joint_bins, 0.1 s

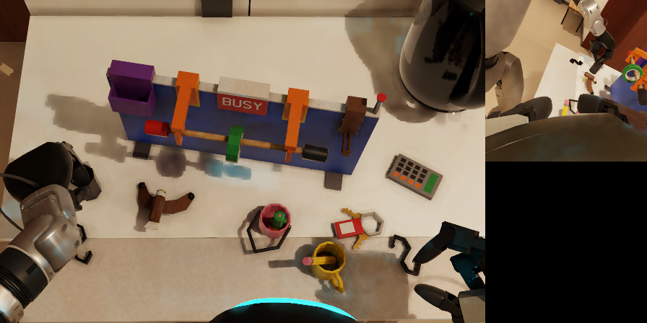R joints 5 -96 49 -6 31 -54 -29, 198 -171 188, -6 95 -32, 88 20 44, 25, tips -30 67 126, -27 99 122, -56 44 54. L joints -23 61 -42 -1 -14 51 17, 308 269 53, 10 -24 -96, 92 38 0, 2, tips 5 83 126, 1 90 130, 43 41 59. Camera 16 30 871, 40 2 -92, 10 -100 2

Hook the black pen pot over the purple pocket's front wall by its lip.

128 128 128 128 128 128 128 83 128 128 128 128 128 128 128 128 128 128 137 131 118 126 129 122 0 128 128 128 128 128 128 128 128 128
